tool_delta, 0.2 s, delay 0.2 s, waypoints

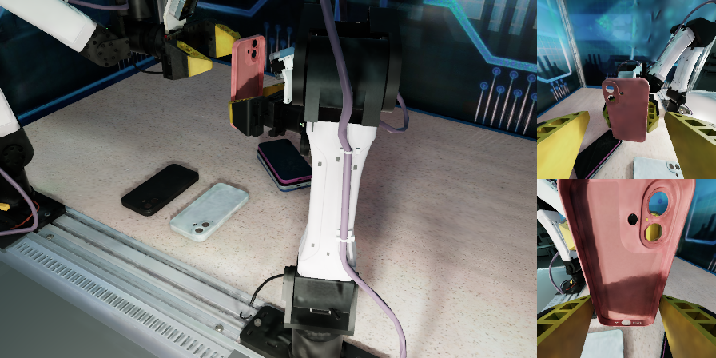R -30 370 766, -80 4 60, 60 8 80, 74. L -75 301 795, 89 1 -47, -46 -3 -89, 92. Camera 556, 0 57 82, 100 -1 0

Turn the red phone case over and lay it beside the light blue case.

R512495500501504493459 L501502501501500500501
